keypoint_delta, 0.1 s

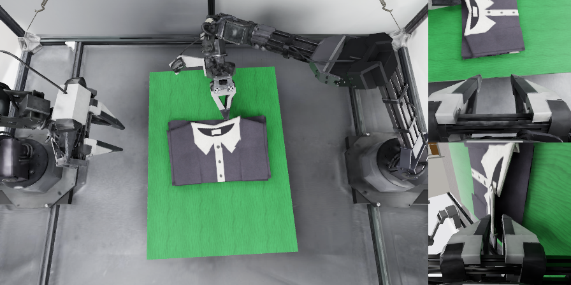R 26 675 280, 11 59 -80, -3 80 60, 14. L -199 564 182, 64 77 0, -1 0 -100, 41. Camera 799, 0 96 29, 100 0 0

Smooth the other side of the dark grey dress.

R500498499500488490499514510 L500500500500500495500500504
